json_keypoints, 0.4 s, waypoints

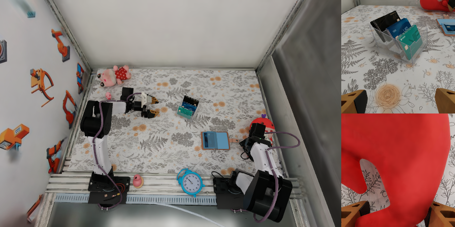R 175 -412 26, 18 -31 -93, -87 -49 -1, 54. L 411 88 64, 9 -96 -27, -100 -10 2, 66. Camera -118 -12 946, 48 2 -87, 2 -100 -1
{"right": {"points": [153.0, -375.8, 138.4, 207.2, -394.3, 26.7, 143.1, -430.5, 25.9]}, "left": {"points": [400.2, 202.8, 95.9, 368.3, 83.5, 64.7, 453.5, 91.8, 63.4]}}

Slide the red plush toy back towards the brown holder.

{"right": {"points": [149.5, -375.3, 138.9, 200.5, -394.9, 26.5, 139.6, -429.2, 26.6]}, "left": {"points": [400.1, 202.8, 95.9, 367.9, 83.4, 64.8, 453.6, 91.7, 63.4]}}
